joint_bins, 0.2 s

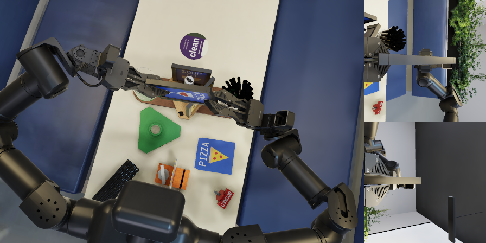R joints -58 -71 84 -113 -96 -42 59, 393 -95 403, 0 87 50, 100 0 -1, 14. L joints -83 63 -54 -116 77 45 -48, 392 41 391, 1 -90 -44, -100 -1 1, 4. Camera 166 -68 1259, 17 4 -98, 22 -98 -1

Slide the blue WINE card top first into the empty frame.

128 128 128 128 128 129 128 0 128 129 128 127 128 127 129 70
